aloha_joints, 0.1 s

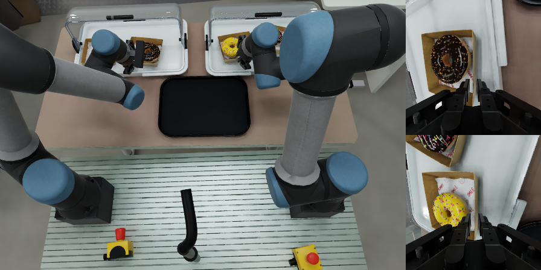R joints -172 -68 128 -177 -84 88, 534 -172 59, 45 16 -88, -87 -15 -47, 14. L joints -216 -72 132 -175 -77 65, 530 249 57, 46 -7 -88, -87 13 -47, 14. Camera -225 -24 975, 42 1 -91, -2 -100 -2
[-3.778, -1.250, 2.303, -3.060, -1.344, 1.131, 0.16, -3.005, -1.191, 2.226, -3.091, -1.474, 1.542, 0.17]

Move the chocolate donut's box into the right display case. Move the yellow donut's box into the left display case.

[-3.771, -1.214, 2.296, -3.091, -1.350, 1.138, 0.16, -3.005, -1.158, 2.220, -3.121, -1.474, 1.542, 0.17]
